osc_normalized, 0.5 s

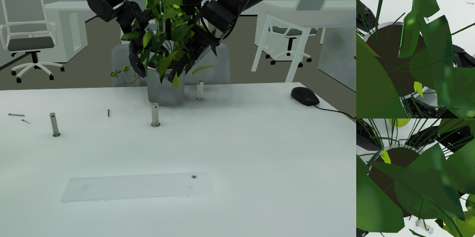R 418 -124 75, 50 42 -76, 65 -76 0, 104. L 459 -73 76, -22 -49 -84, -90 43 -1, 101. Camera 1388 -133 383, -90 7 -43, 8 100 0

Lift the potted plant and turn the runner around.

[0.005, 0.011, 0.013, 0.005, -0.003, 0.004, -0.73, -0.007, -0.012, 0.006, -0.008, 0.001, -0.007, -0.76]
